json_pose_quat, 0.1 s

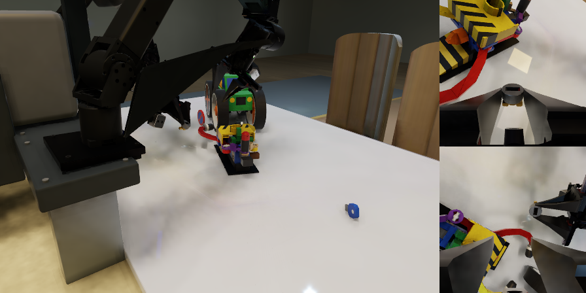R 356 -83 200, -27 45 -85, -14 86 49, 40. L 318 35 99, 3 -81 -58, -87 -31 39, 27. Camera -146 -737 383, 56 74 -37, 79 -61 0
{"right": {"position": [0.356, -0.083, 0.200], "rotation": [0.113, 0.100, -0.958, -0.245], "gripper": 0.040}, "left": {"position": [0.318, 0.035, 0.099], "rotation": [0.387, 0.772, -0.442, 0.240], "gripper": 0.027}}

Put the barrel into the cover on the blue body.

{"right": {"position": [0.348, -0.061, 0.189], "rotation": [0.173, 0.072, -0.948, -0.256]}, "left": {"position": [0.313, 0.020, 0.112], "rotation": [0.427, 0.747, -0.454, 0.231], "gripper": 0.015}}
